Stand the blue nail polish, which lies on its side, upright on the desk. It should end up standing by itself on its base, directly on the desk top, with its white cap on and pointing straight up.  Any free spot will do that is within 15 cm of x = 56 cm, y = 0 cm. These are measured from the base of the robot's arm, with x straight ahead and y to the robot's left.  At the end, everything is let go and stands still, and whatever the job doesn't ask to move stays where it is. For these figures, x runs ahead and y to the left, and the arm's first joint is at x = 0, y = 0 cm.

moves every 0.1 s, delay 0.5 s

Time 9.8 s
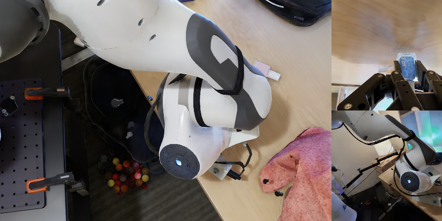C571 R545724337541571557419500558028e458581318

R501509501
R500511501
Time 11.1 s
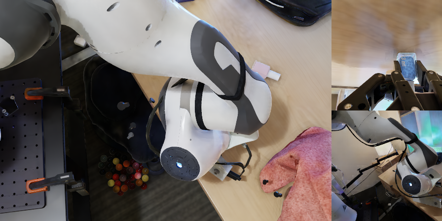C571 R546727337542570558419500558032e460583319

hold
hold
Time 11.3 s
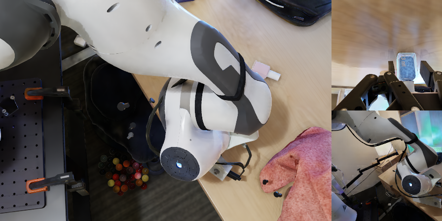C571 R546727337542570558419500558049e460583318

hold
hold
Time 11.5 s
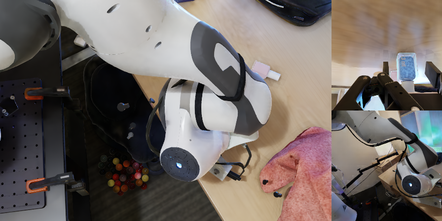C571 R546727337542570558419500558059e460583318

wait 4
R498495497
R496490494
R491477487500500500512
R486464481500500500512
R480448476499499501528
R476436472500499501519
R475433475500500502518
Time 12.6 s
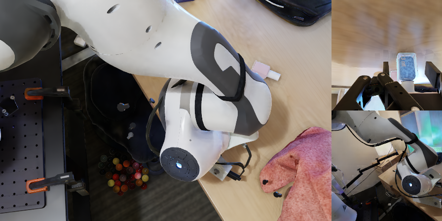C571 R546727337542570558419500558059e460583318

R474435478501501502510
R476448485501501503500
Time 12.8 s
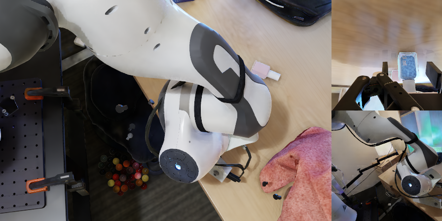C571 R546726335542570558419500559066e459582317

R479461490501500503500
R483477495501500504500
